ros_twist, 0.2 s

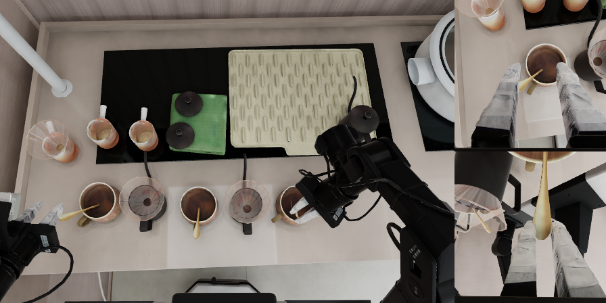R 241 -161 129, -29 47 -84, -75 -65 -10, 16. L 239 323 223, 74 -6 -67, -8 -100 0, 33. Camera 154 -1 853, 30 -1 -95, 0 -100 1

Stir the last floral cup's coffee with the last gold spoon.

right_twist: {linear: {x: -0.044, y: 0.029, z: -0.022}, angular: {x: -0.44, y: -0.24, z: 0.43}}
right_gripper: {position: 0.000}
left_twist: {linear: {x: 0.000, y: 0.000, z: 0.000}, angular: {x: 0.00, y: 0.00, z: 0.00}}
left_gripper: {position: 0.034}
